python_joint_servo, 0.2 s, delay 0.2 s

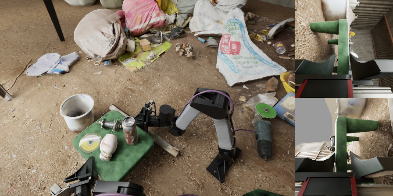R joints 21 115 40 74 -21 90, 404 55 130, 74 68 -2, -2 0 -100, 50. L joints 39 113 34 77 66 -90, 370 285 130, 89 -45 -1, 2 3 100, 50. Camera 5 300 804, 51 -47 -72, -68 -73 -1
right.servo_j([0.370, 2.001, 0.692, 1.284, -0.368, 1.576])
right.gripper.move(0.050)
left.servo_j([0.673, 1.972, 0.590, 1.352, 1.148, -1.576])
left.gripper.move(0.050)

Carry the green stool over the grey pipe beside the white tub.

right.servo_j([0.263, 1.966, 0.661, 1.274, -0.480, 1.569])
right.gripper.move(0.087)
left.servo_j([0.763, 1.986, 0.654, 1.295, 1.240, -1.562])
left.gripper.move(0.087)
